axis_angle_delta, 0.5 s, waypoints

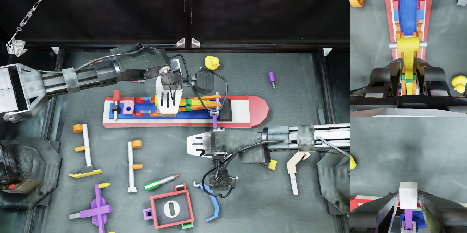R 90 -83 51, 23 -6 -97, -3 100 -7, 24. L 197 45 92, 1 -8 -100, 100 1 1, 15. Camera -127 -7 849, 35 5 -94, 3 -100 -4

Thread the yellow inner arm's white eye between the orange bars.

right position: 1.6 -0.1 -0.1; rotation: 0.03 -0.75 -0.66 1.5; gripper: 1.8
left position: 0.0 0.3 0.6; rotation: 0.79 0.20 -0.58 0.2; gripper: 1.1
